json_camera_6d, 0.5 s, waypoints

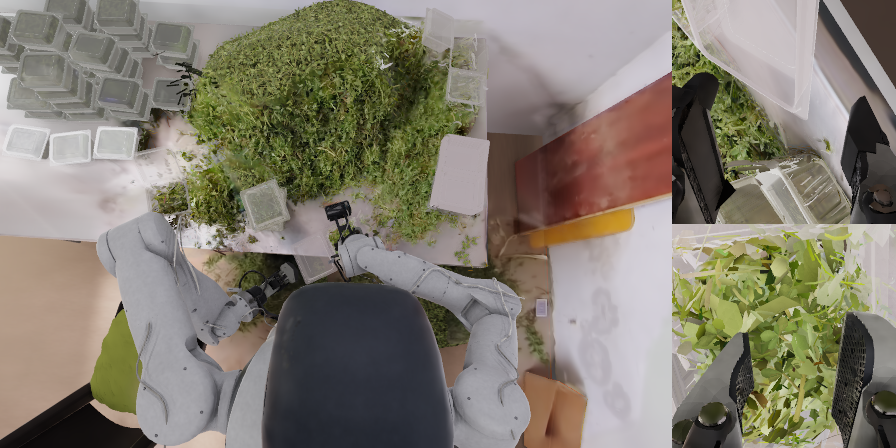R 39 42 1090, -10 -14 99, 95 -30 5, 37. L -139 144 1072, 61 -43 67, -54 39 75, 49. Camera 1135, -1 -19 -98
{"right": {"position": [0.039, 0.042, 1.090], "rotation": [-0.288, -0.944, -0.164, 0.953, -0.299, 0.051], "gripper": 0.037}, "left": {"position": [-0.139, 0.144, 1.072], "rotation": [0.579, 0.815, -0.010, -0.539, 0.392, 0.746], "gripper": 0.049}}

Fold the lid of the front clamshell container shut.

{"right": {"position": [0.050, 0.037, 1.055], "rotation": [-0.293, -0.941, -0.167, 0.950, -0.306, 0.057], "gripper": 0.039}, "left": {"position": [-0.110, 0.123, 1.104], "rotation": [0.572, 0.820, -0.019, -0.532, 0.389, 0.752], "gripper": 0.050}}
